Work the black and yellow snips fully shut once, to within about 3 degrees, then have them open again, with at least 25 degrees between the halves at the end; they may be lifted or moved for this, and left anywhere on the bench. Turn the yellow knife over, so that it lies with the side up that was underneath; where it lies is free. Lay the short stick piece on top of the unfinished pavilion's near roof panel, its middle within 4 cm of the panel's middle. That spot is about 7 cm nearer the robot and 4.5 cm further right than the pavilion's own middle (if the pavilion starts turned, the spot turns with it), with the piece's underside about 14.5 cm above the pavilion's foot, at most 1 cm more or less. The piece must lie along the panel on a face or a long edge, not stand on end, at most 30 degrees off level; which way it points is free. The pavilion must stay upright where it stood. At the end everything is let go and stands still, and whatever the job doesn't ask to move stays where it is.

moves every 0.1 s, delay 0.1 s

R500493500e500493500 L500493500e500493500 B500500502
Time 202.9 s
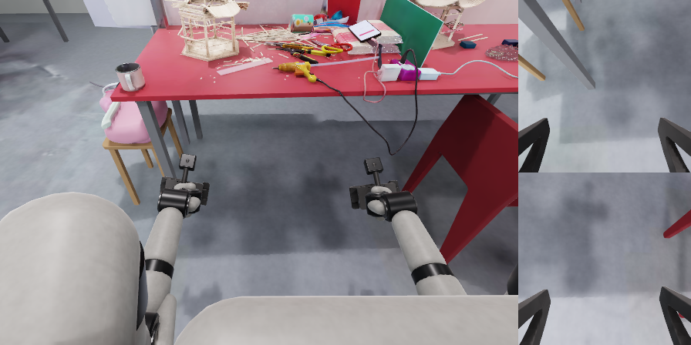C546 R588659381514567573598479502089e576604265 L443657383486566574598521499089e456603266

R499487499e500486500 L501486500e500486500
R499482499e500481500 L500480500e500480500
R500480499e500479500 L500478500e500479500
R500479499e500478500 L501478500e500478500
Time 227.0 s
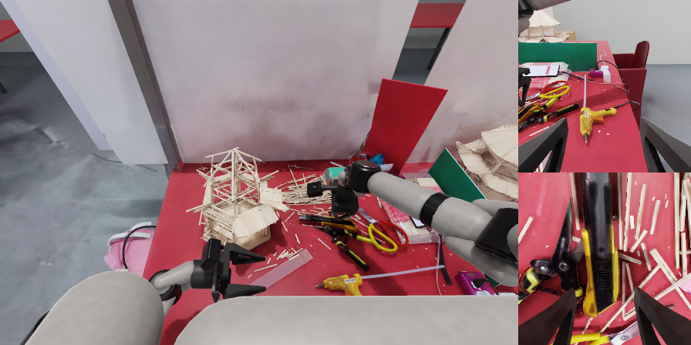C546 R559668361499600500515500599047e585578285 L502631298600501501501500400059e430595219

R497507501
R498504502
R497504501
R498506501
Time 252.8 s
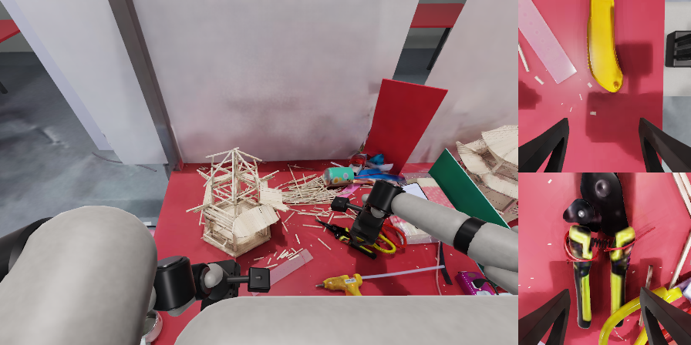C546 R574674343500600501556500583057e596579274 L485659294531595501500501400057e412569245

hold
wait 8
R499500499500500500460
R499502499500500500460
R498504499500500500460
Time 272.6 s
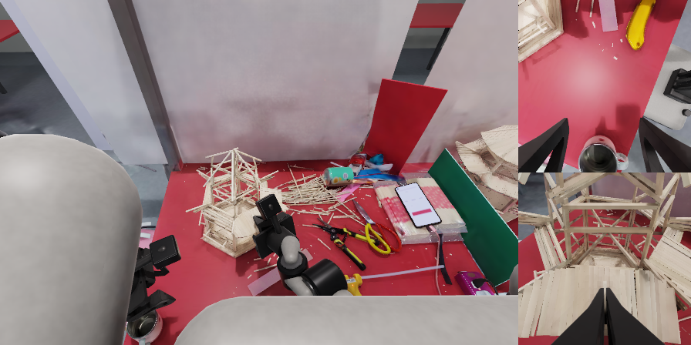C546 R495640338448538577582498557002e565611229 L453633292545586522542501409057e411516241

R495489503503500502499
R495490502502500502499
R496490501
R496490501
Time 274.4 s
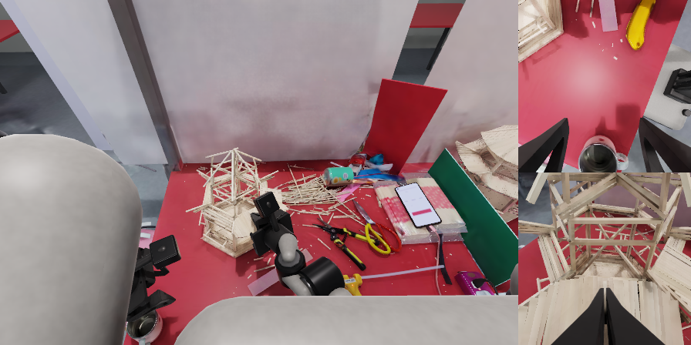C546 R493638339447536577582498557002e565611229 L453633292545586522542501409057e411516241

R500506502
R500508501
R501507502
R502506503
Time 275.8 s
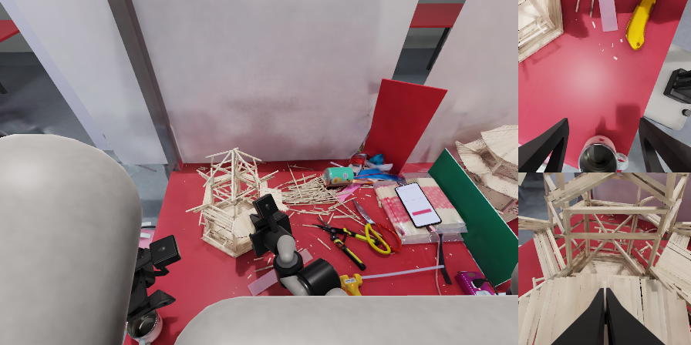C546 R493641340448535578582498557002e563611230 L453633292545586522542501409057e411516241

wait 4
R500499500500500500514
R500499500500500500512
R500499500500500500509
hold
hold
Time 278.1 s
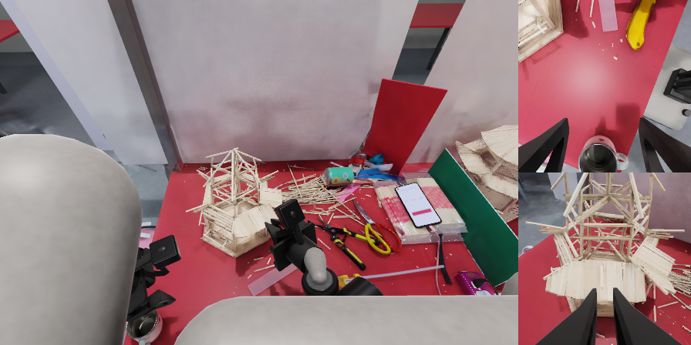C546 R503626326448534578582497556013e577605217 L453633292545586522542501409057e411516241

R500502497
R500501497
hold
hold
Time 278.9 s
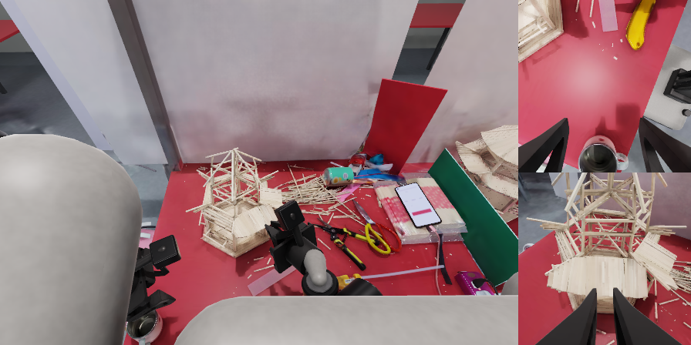C546 R503627325448535578582497557013e577605217 L453633292545586522542501409057e411516241

hold
hold
hold
hold
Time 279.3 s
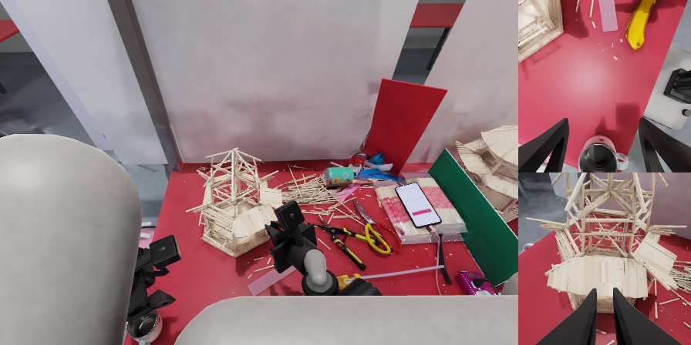C546 R503627325448535578582497557013e577605217 L453633292545586522542501409057e411516241

hold
hold
hold
hold
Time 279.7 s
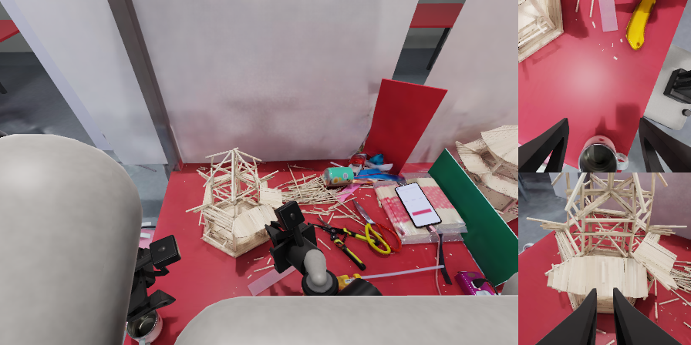C546 R503627325448535578582497557013e577605217 L453633292545586522542501409057e411516241

done
